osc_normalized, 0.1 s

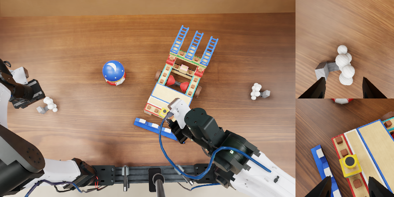R 193 -60 149, 52 48 -71, 68 -74 0, 42. L 293 447 100, 22 9 -97, 47 -88 3, 39. Camera 61 29 780, 30 -1 -95, -2 -100 0

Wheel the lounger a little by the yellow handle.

[0.000, 0.000, 0.000, 0.000, 0.000, 0.000, 0.10, -0.030, 0.011, -0.027, -0.001, -0.002, 0.040, 0.14]
